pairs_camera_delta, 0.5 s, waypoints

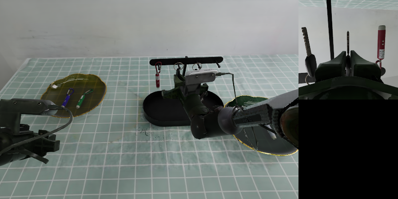R 96 -74 621, -22 -64 73, -98 16 -14, 7. L -255 94 443, 3 8 100, -100 -6 4, 35. Camera 527, -1 -70 -71

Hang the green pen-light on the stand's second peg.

R: position x=-4 y=+25 z=-31 rotation rx=+0.1 ry=-0.3 rz=+0.5 grip=-6 | L: position x=-4 y=-57 z=+71 rotation rx=-14.4 ry=-0.7 rz=+0.6 grip=-1
